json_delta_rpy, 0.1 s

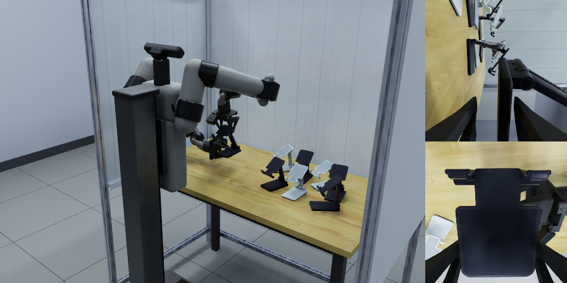R 381 8 213, 19 2 -98, -2 100 1, 67. L 420 25 86, 10 -100 0, -1 0 100, 37. Camera -1053 -1133 821, 71 61 -34, 65 -76 0

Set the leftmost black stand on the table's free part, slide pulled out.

{"right": {"position": {"x": -0.9, "y": 0.6, "z": -0.1}, "grip": 0.58}, "left": {"position": {"x": 0.0, "y": 0.6, "z": -0.4}, "grip": 0.43}}
